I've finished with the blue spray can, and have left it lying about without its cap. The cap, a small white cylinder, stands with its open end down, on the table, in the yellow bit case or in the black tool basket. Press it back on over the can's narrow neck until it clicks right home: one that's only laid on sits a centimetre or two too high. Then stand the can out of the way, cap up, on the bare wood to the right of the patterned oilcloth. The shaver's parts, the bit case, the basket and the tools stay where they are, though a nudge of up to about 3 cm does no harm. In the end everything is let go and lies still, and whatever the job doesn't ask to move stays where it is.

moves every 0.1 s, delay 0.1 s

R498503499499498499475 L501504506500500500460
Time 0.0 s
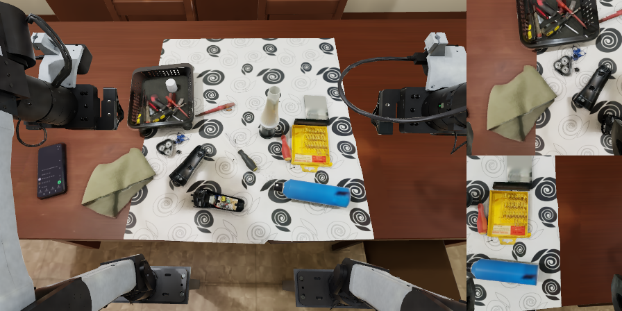C565 R574601314503589545600499496098 L435602319500589546600501499098

R496506499497495498475 L502509511500500500460
R491514497494488495488 L505521526498500500472
R487519497492482492500 L507532537496500500490
R484527495488476489500 L509544549495500500500
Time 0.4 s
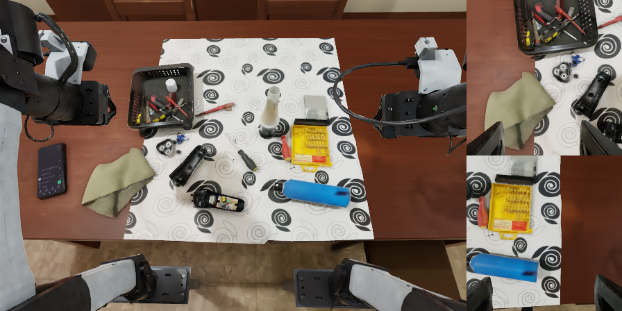C565 R572604314501591541600497503074 L436605324501588547600500498052

R483530494487473487500 L509549554495499500500
R483532494486471486500 L511551556494499500500
R484532494486470486500 L511552556494498500500
R485532494486470486500 L511551558495498501500
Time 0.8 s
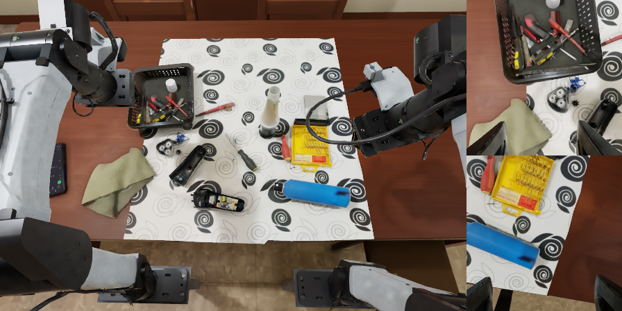C565 R565614312501596528594490532074 L440621343502590543600499497050

R485532493486470486500 L510546560497498501500
R485531493486469485500 L510541563499499501500
R485531494486469485500 L510539564500499501500
R486531495486469485500 L510539562500499501500
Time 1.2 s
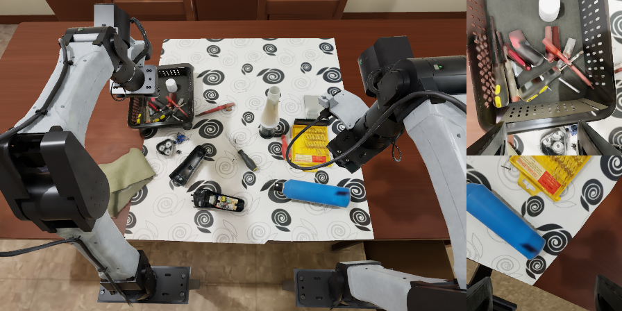C565 R559625309507599512577487563074 L444639362502593537600498498050

R486532496486470486500 L510539560500499501500
R486531497487470486500 L509532551
R485531498488470487500 L508526543
R484531498488471487500 L505515530
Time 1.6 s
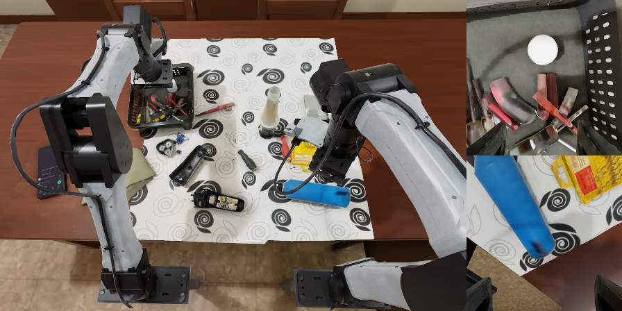C565 R552638306520598497547493588074 L447655381502594534600498499050

R484532498488472488500 L504508521
R486530499491477490500 L502503512
R487528500494481492500 L502500508
R491521501497488495500 L502500506
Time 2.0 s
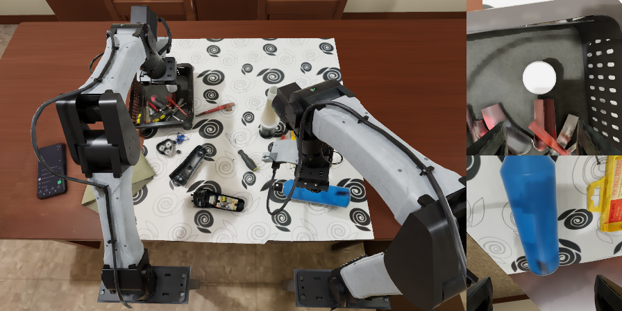C565 R547647304531595491525501597074 L448657385502593536600498499050

R494515501499493497500 L502501505
R497508502500497498500 L502502504
R498504502 L501502504
R499503503 L501502504
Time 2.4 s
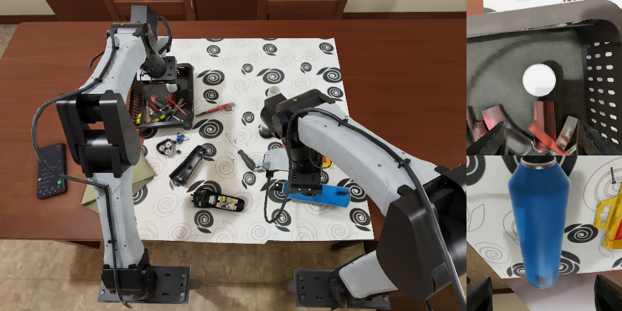C565 R545651303534594491518503598074 L448656386502593536600498499050

R499502503 L501501502
R499502503
R499502503
R499501502
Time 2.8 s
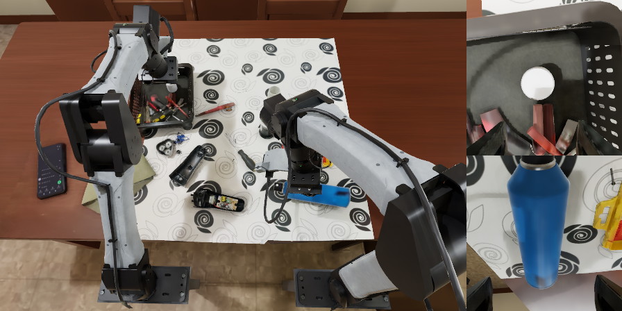C565 R545652304534594491518503598074 L448657386501593536600499499050

hold
hold
hold
hold
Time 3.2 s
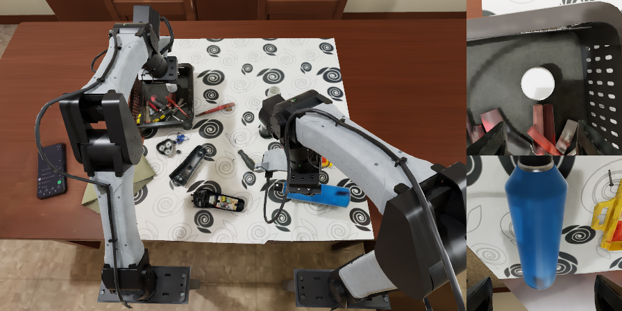C565 R545652304535593492517502599074 L448657386501593536600499499050

hold
R500506499 L499504503499500500500
R501513497 L498508506
R502525493498501499500 L497518509497500500500
R503534491497501499500 L496526510496500500500
R503536491497502499500 L496527509496499500500
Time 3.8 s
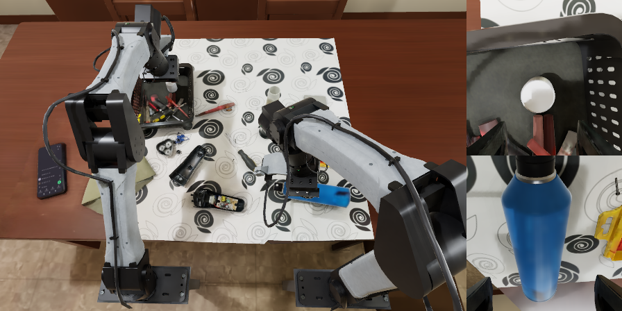C565 R545658303535593492517502599074 L448659390501593536600499499050

R503533491498502499500 L496524506
R501524496 L497517506500499500500
R499518499500502500500 L497511508
R498511502501502501500 L496508508502500500500
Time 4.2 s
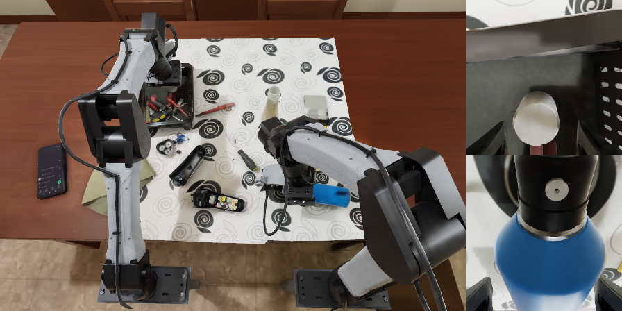C565 R545669302536593491517503599074 L448667392501594534600499499050

R498507501 L496509506
R499503500 L496506504
L497503503
L497501501
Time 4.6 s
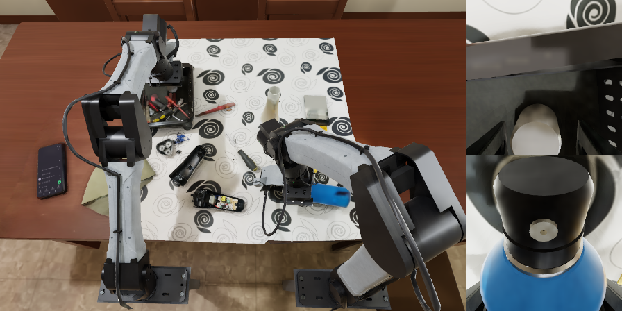C565 R545671302535593491517503598074 L448669394501594535600499499050

L497501501
L496501500
L496501501
L498501500
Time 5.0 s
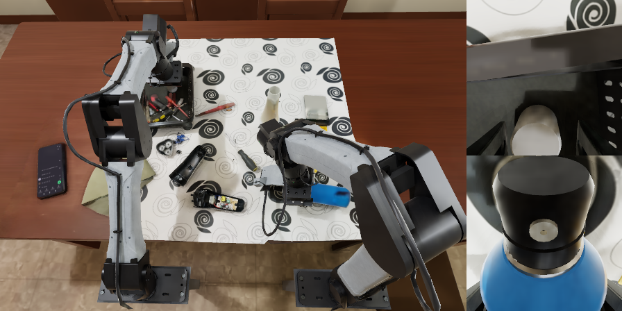C565 R545671302535593491518502598074 L448669394501594535600499499050

hold
hold
hold
L499502499
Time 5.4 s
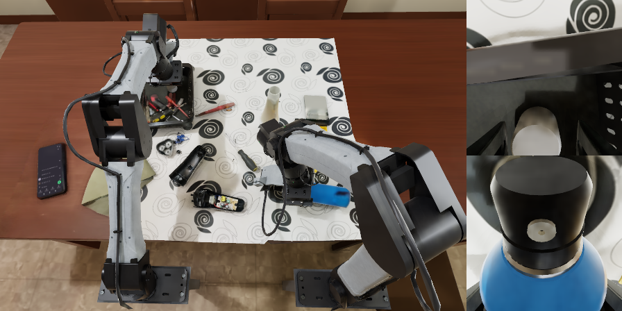C565 R545671302535593491518502598074 L448669394501593536600499499050

R500500500501500500460 L499501499500500500460
R500500500501500500460 L499501499500500500460
R500500500501500500460 L500502498499500500471
R500500500500500500460 L500502497499500500471
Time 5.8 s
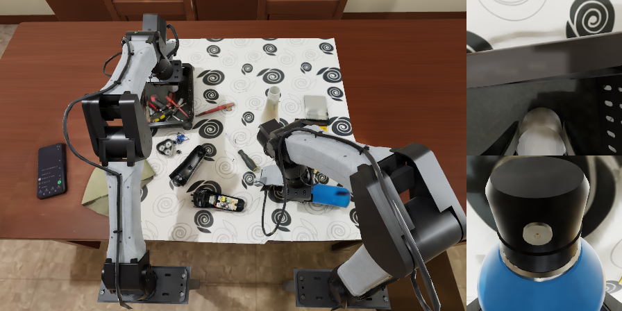C565 R545671302535593492518502598052 L448669395501593536600499499030

R500500500500500500460 L499501497499500500471
R500500500500500500460 L499502497
L500502497
L500501497
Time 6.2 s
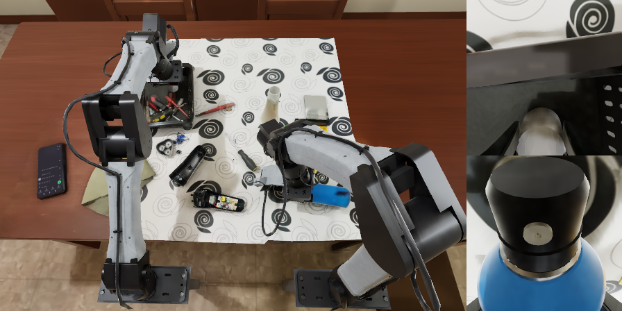C565 R545671302535593492518502598052 L448669395501593536600499499030

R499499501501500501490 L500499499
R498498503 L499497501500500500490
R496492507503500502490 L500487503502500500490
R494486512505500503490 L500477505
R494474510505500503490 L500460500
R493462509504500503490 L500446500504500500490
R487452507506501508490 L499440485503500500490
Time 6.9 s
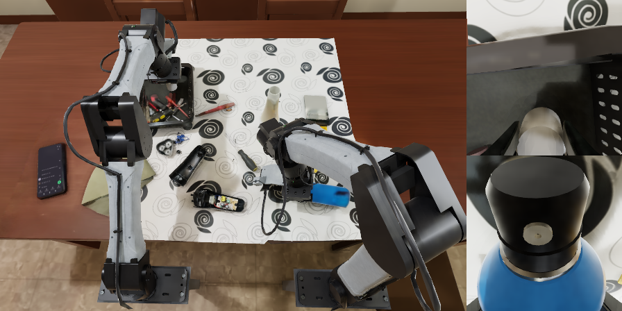C565 R545670302535593490519503598052 L448663392501594533600499499030

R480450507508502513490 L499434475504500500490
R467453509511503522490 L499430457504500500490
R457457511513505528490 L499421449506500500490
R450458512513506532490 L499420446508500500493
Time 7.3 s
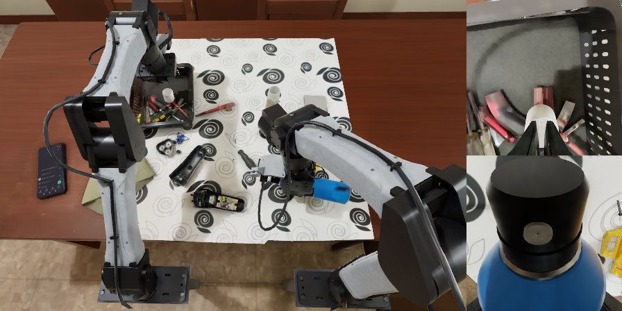C565 R540658303523597495521500598052 L448650381501596529600499499004

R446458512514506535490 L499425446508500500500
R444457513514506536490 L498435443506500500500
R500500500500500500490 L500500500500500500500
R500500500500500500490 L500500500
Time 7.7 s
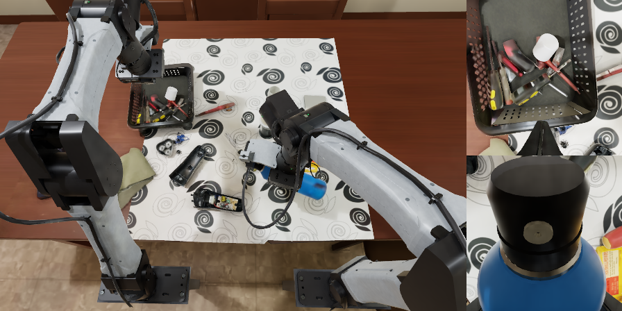C565 R526650306494600507528495596052 L448630364501594534600499499000

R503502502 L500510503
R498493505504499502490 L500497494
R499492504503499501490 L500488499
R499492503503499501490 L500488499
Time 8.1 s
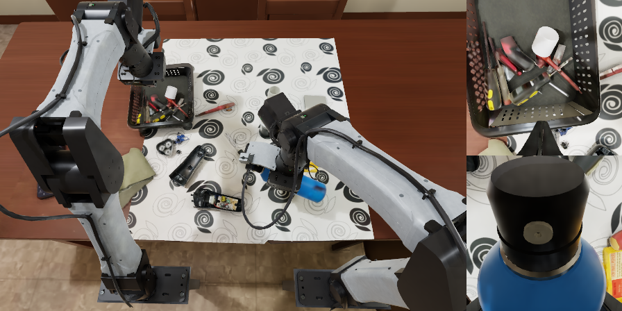C565 R527653305497600505528497596052 L448634364501595530600499499000

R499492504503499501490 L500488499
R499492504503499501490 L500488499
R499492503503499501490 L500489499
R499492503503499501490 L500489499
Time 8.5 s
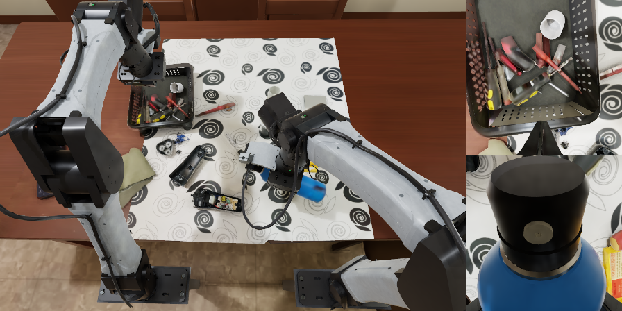C565 R527653305496600505528497596052 L448634364501595530600499499000

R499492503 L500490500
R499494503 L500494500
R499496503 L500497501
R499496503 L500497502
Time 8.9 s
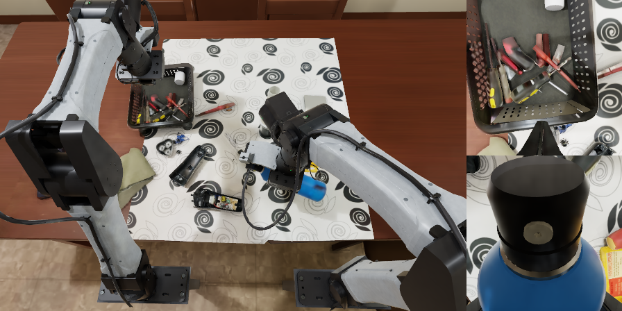C565 R527651306496600506528495596052 L448632364501595532600499499000

R500497502 L500498502
L500498502
L500498502
L500498502
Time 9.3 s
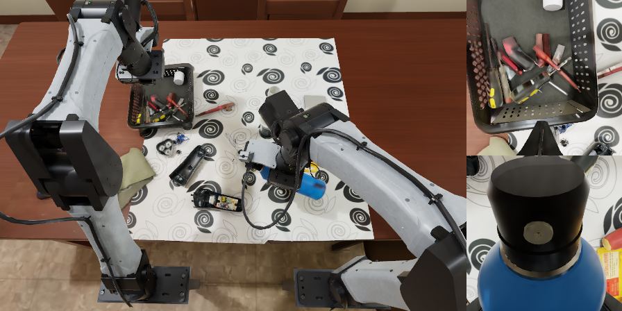C565 R527651306495600507527494596052 L448632364501595532600499499000

L500498501
hold
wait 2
R498497500500500503490 L500504506502500499540
R496495500501500507490 L501507511503500498540
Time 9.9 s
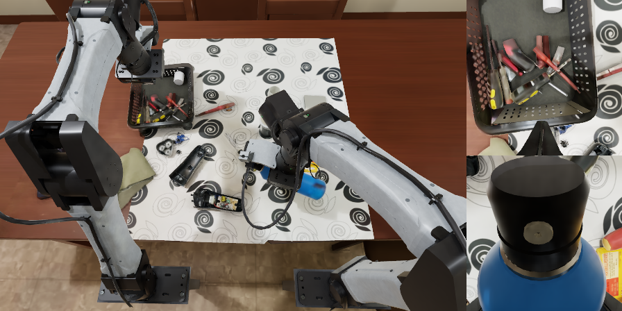C565 R527651306495600507527494596052 L448631364501595533600499499008

R491488501503499515490 L502518524506500496528
R487483501504498523490 L502530532506499493506
R483482499504496529490 L503547540506499490500
R481485494502494532490 L503564546504499488500
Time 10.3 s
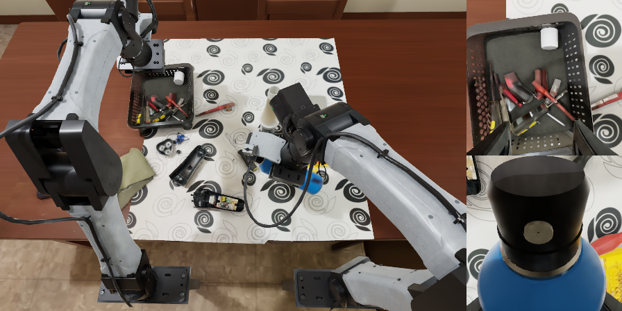C565 R525644309481597515528490595052 L448629375504588548600497498045

R479491491500493535490 L505576542501499488500
R477494491500492536490 L506577535499499488500
R477498489500491538490 L506567522496499490500
R477500488501491539490 L505558513495499492500
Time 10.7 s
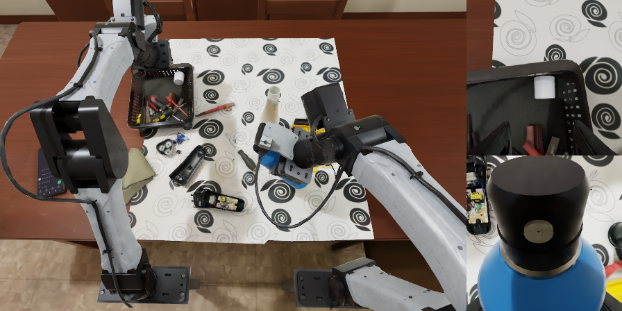C565 R521639311447581523529491595052 L449644393512580558599487497045

R478500487500490539490 L503546505494499494500
R478498485500490540490 L502539500494499495500
R479500485499490537490 L501534497494499496500
R482503482497490535490 L500532496494499497500
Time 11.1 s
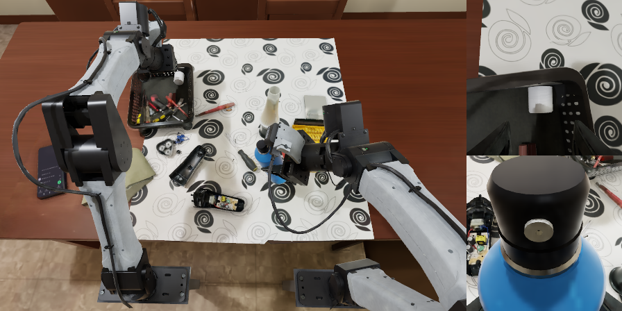C565 R517639313424559527526490596052 L450648395514579559599485497045

R486511481494491527490 L500534494493499497500
R490521480490493520490 L499534494493499497500
R493527481487494513490 L499533494493499497500
R497527484487496509490 L499532495493499498500
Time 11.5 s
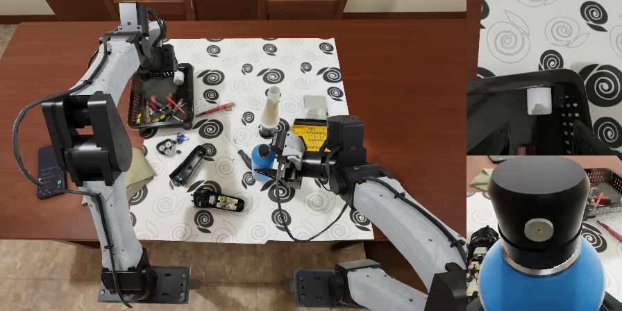C565 R513641312411538526523489597052 L450649395515579559599484497045

R498521487489497506490 L500528495494499498500
R499516488491497505490 L500518497496499499500
R499516488491498504490 L500507499
R500516489492498503490
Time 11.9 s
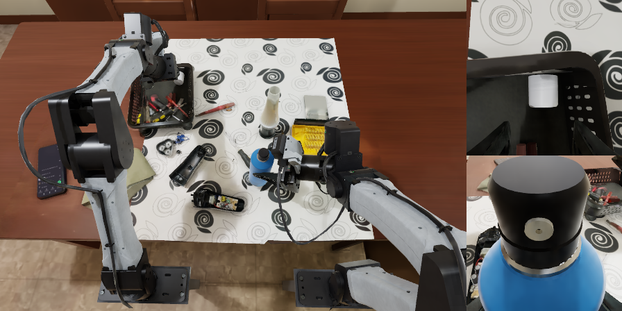C565 R512643311409534523522493597052 L450657393516583554598482499045

R500516489491498502490 L500498501
R500516490492499502490 L500498501
R500516490492499502490 L500498501
R501515491492499501490
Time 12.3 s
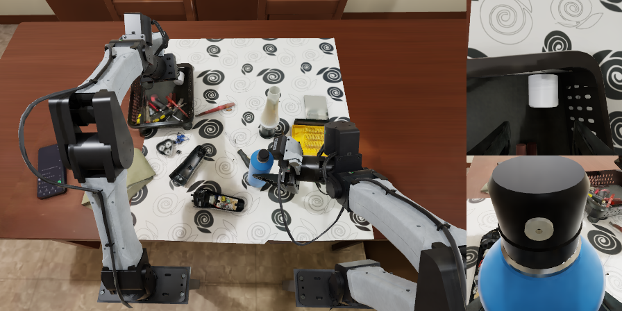C565 R512645309408533521521496598052 L450657393516583554598482499045

R501509495495500501490 L500498501
hold
R500498500 L500498501
R500498499 L500498501
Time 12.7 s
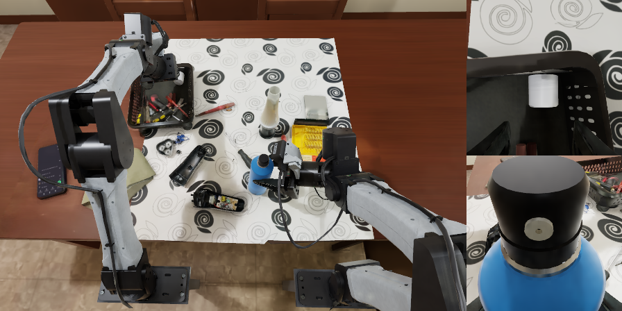C565 R512648308408534520521500598052 L450657393516583554598482499045

R500498499 L500498501
R499498499
R499498499 L500498501
R499498500
R499498500
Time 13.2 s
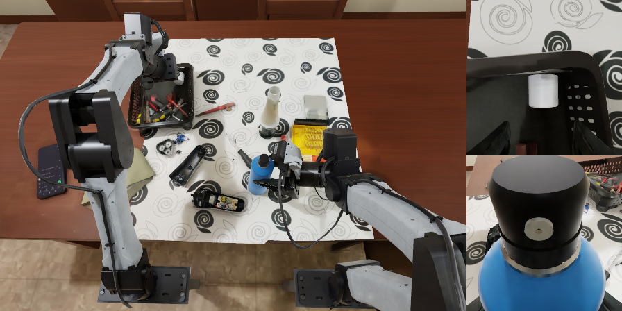C565 R512648308408534520521501598052 L450657393516583554598482499045

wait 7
R500502500
R500504500
R500508500
R500512498
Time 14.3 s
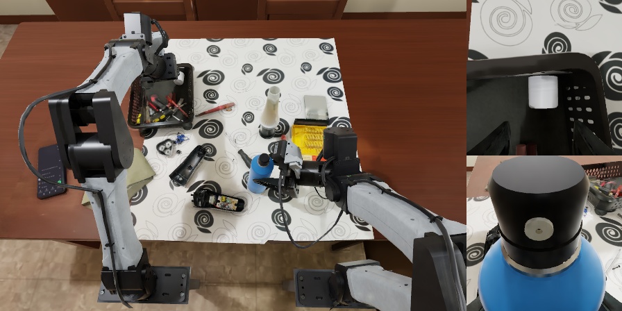C565 R512647309408533520521498598052 L450656394516582554598482499045

R500514497497500499490
R501514497497500499490
R501514497496501498490
R500500500500500500490
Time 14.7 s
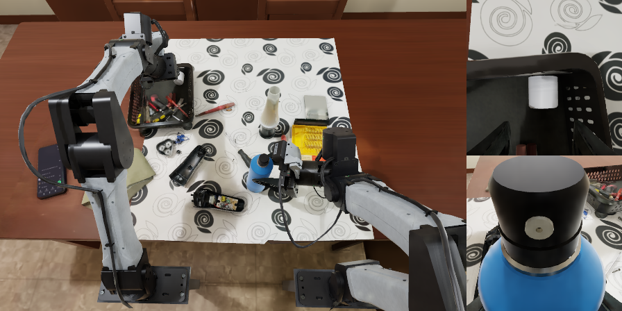C565 R512648309407531519520497598052 L450656394516582554598482499045

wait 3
R500502500499499499490 L501504500
R500502499498498499490 L501507501499500500500
R500504499497495497490 L502517503497500499500
R500506500497494496490 L504527504495500499500
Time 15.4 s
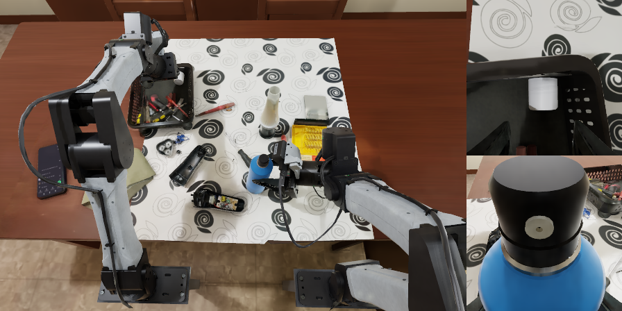C565 R512648308407532516517501598052 L450656395516582555598482499045

R500505503499494496490 L505533505494500499500
R501506503501496497490 L505534504494499499500
R501505503502498497490 L505527505496499500500
R502505503 L505522506
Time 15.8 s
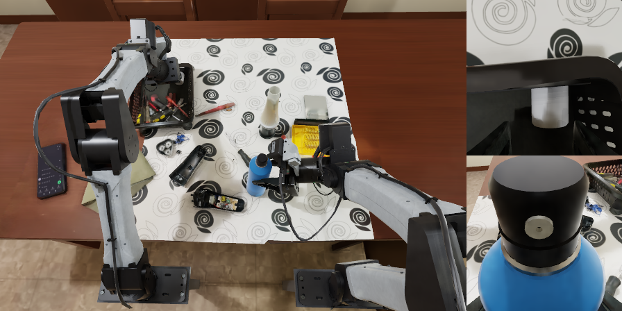C565 R511648308406534510512503599052 L450665397516584552598482500045

R502505504 L505516508500500500500
R502505504 L506514510
R502505504 L506512508500500500500
R502505503 L507510506501500500500
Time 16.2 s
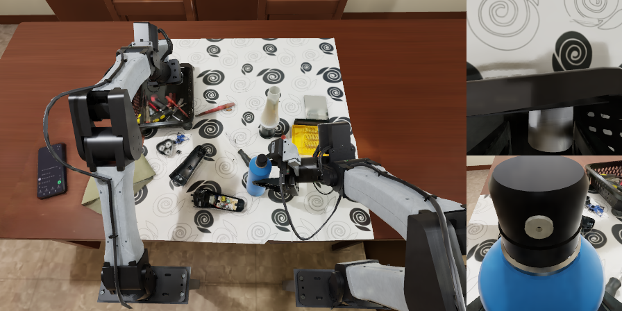C565 R511648308406534509511502599052 L450669400515584552598482500045

R502505503 L507507503
R502505502 L507506500
R502505502 L506508498
R502505502 L506508498
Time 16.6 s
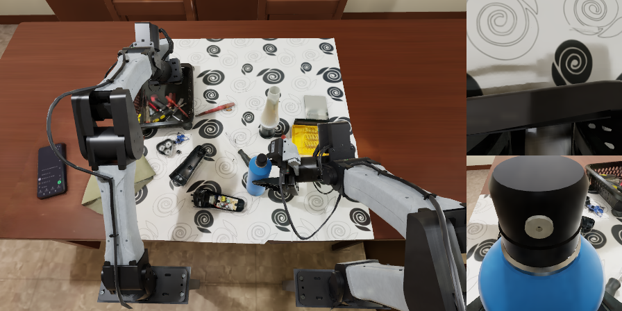C565 R511648308406534509510502599052 L450669402515583554598482500045

R502505502 L506508498
R502504501 L505508498
R502504502 L505508497
R502504502 L503506498
R502504502 L501505497
R502504501 L500505497
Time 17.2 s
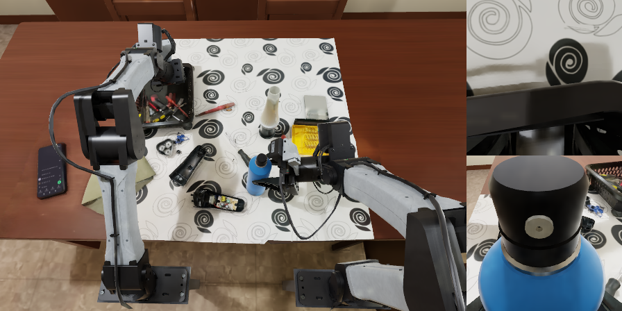C565 R511648308406534509510502599052 L452670402516583554598482500045

R502504501 L499504497
R502504501 L500504497
R502504501 L500503498
R502504501 L500502498
R501504501 L500502499
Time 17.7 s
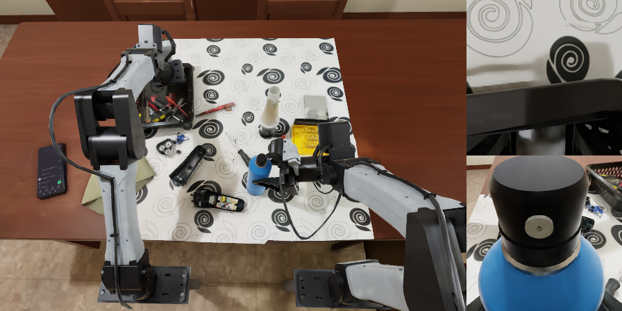C565 R511648308406534509510502599052 L452671401515583554598482500045

R501504501
R502504501
R501504501
R501504501499501499532 L500500500499500500460
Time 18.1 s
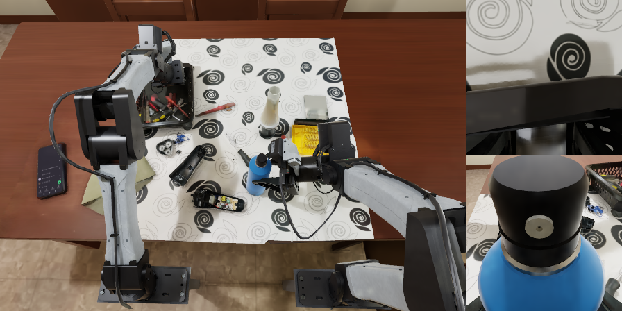C565 R511648308406534509510501599052 L452671401515583553598482500045

R501504501499501499532 L500500500499500500460
R501502500499501499526 L500499500500500500470
R497494496500498503500 L500499501500500500470
R496492495500497504500 L500499501500500500470
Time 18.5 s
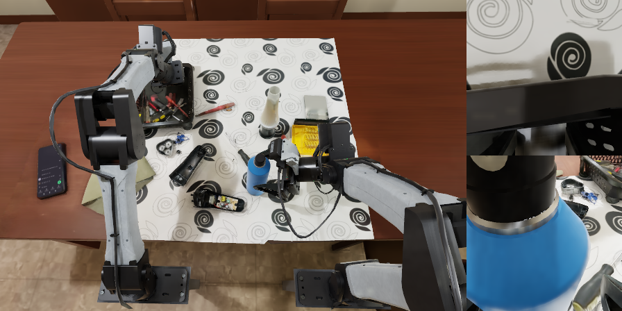C565 R513651310409539512514502599083 L452671401515583553598482500031

R496492495500497504500
R496492495500497504500
R498492495500498504500
R499493496500498503500
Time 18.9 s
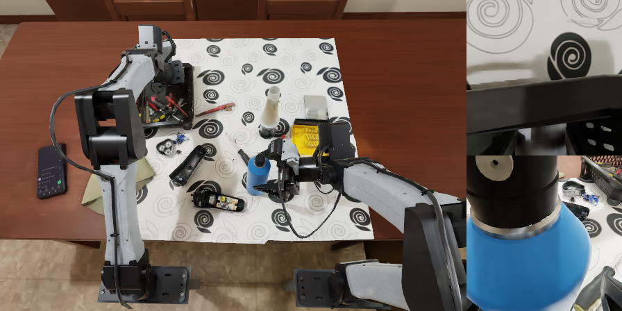C565 R512651309408538511513502599083 L452671401515584553598482500031

R508492496 L500499499
R516490496 L500500497499500500490
R530479501505500501500 L499497491
R540470505509499501500 L498493486498500500490
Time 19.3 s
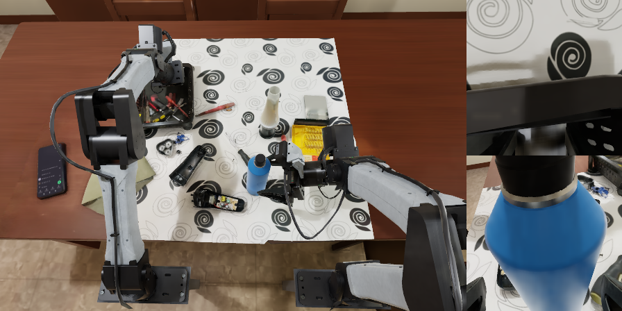C565 R516650305408538508514514598083 L452671401515584553598482500031

R540468509511497497500 L496477477
R535473513512495494500 L494461471
R523486514505495487500 L495441470501500498490
R516497513497497481500 L497423475505499497490
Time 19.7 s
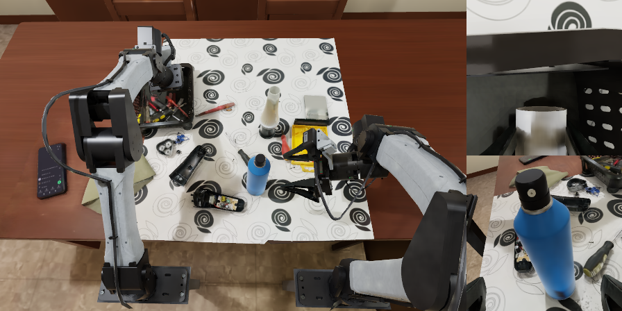C565 R528639306408539507515518597083 L452670394515587546598482502031

R511502512487500477500 L509421475505497492490
R509504510479505475500 L520430473502495487490
R508504510475509473500 L537450466495492479490
R510503510474513472500 L549465461490490474490
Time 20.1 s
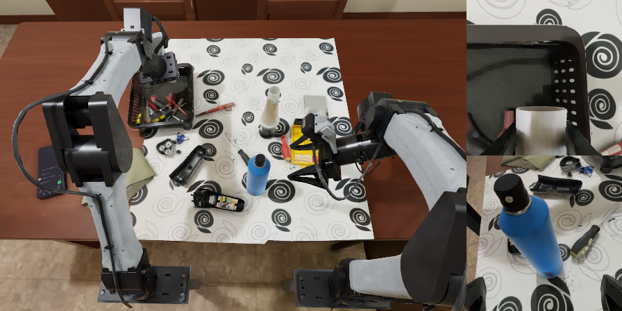C565 R531636310417556502518523596083 L454652386519587546597476506031

R512501511476517471500 L558470457486489471490
R514500512478520471500 L559467455485488470490
R515496513481523471500 L555462454483486471490
R516494514483525471500 L553460451482486471490
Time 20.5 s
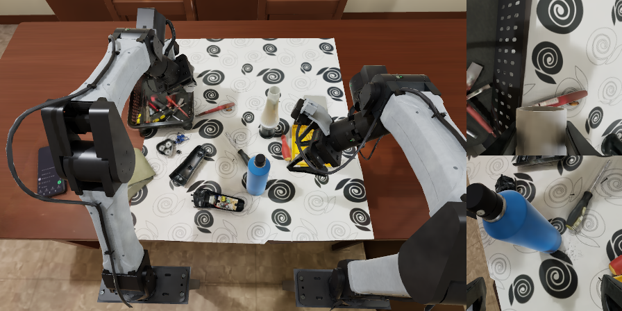C565 R532633313434575499538534586083 L470648372535588532587457523031

R517491514486527472500 L551460450480485472490
R518489515489529472500 L549461447478485474490
R518486515492531473500 L546461446476485476490
R519483516495533474500 L543461446475486477490
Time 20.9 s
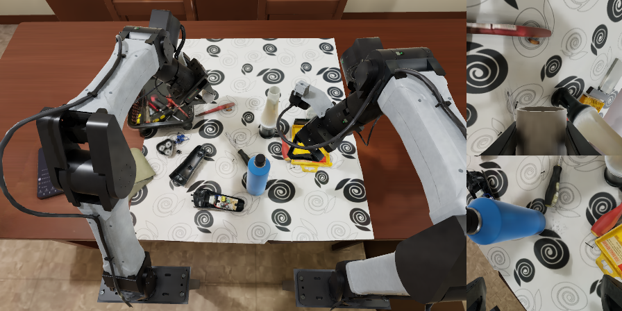C565 R535628316455589502564531570083 L485641357551584517571448547031

R519480516498535476500 L539461446474486478490
R520478516501535477500 L537461445472486480490
R519479515503533479500 L534460444471486482490
R518481514504531481500 L533460443470486483490
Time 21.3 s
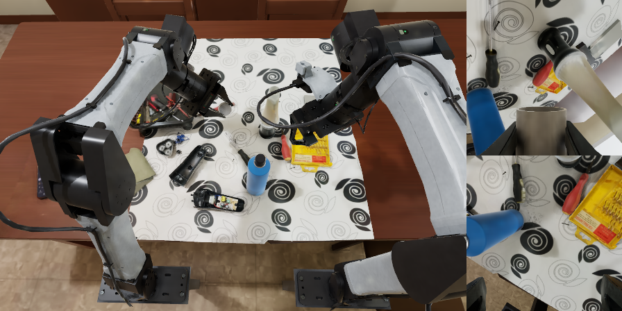C565 R538620319476597510587516547083 L496634341563578500555455571031

R516487512503525485500 L529459443470487484490
R514491510503519488500 L526460443468487485490
R511496508502512491500 L524461446469488487490
R508499506501507493500 L523463447469489489490
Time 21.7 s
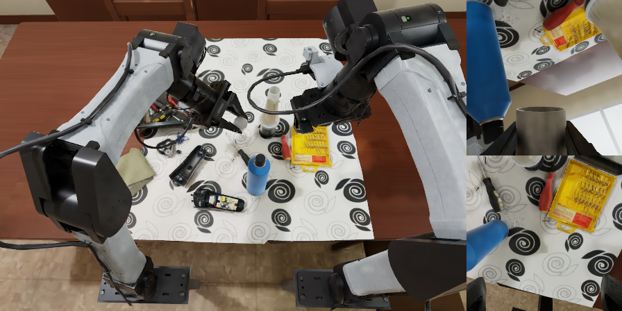C565 R541615321491598517596505527083 L506625323572567483540479590031

R506500506501504495500 L524471454474491490490
R505500505501503495500 L525478460479492491490
R504500505501502496500 L521485471486494493490
R504500505501502496500 L516488479491496495490
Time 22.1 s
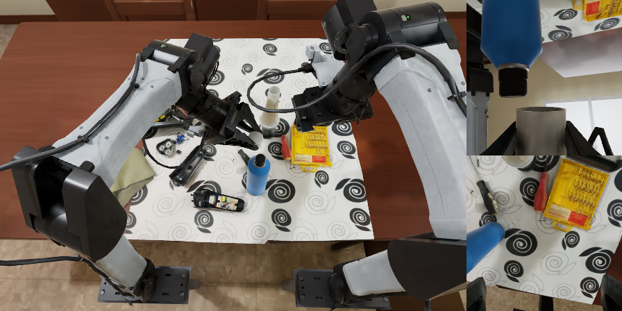C565 R542615321492598517597503524083 L513622313576560475533497594031

R503500504500502497500 L508489486495497496490
R502500503 L503489489497498496490
L500487491499499495490
L500486491500500495490
